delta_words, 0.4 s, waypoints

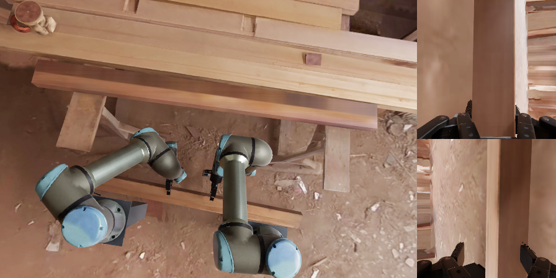R 157 1765 -16, -16 57 -81, 11 83 56, 74. L -110 1812 11, -3 43 -90, -8 -90 -43, 47. Camera 1863, 8 98 19, 100 -8 0

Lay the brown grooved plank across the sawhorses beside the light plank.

R right 70 down 27 away 2 tipnear 8 tipleft 1 close 1 L right 0 tipaway 0 close 40
